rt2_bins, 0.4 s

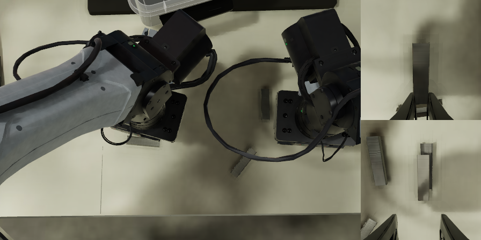R 211 -167 50, 15 -2 -99, -6 -100 1, 39. L 224 54 32, 12 -2 -99, -26 -97 -1, 13. Camera 10 17 713, 30 -1 -95, 1 -100 2

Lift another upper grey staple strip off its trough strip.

0 128 128 129 128 127 128 152 128 127 117 129 129 157 237
